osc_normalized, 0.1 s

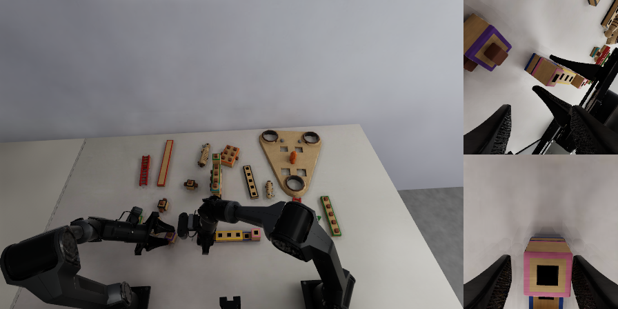R 204 78 35, -3 22 -98, 100 0 -3, 50. L 191 191 100, 11 -79 -61, 48 -49 73, 50. Camera -96 -35 887, 62 0 -79, -3 -100 -3

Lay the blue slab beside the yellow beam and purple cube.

[0.000, 0.000, 0.000, 0.000, 0.000, 0.000, 0.01, 0.000, 0.000, 0.000, 0.000, 0.000, 0.000, 0.02]
